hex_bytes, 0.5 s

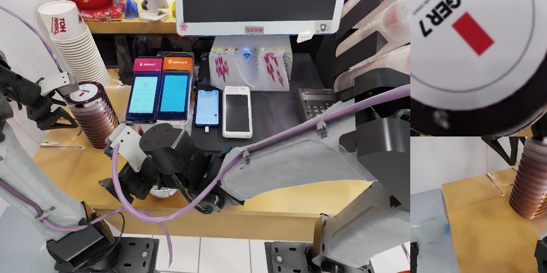R -194 400 238, -88 35 32, 36 5 93, 89. L -381 418 417, 36 90 26, 50 5 -86, 89. Camera 561, -2 79 62, 100 2 0

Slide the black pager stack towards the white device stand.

7F17FD8A08318387D901583577384E7E5825856000
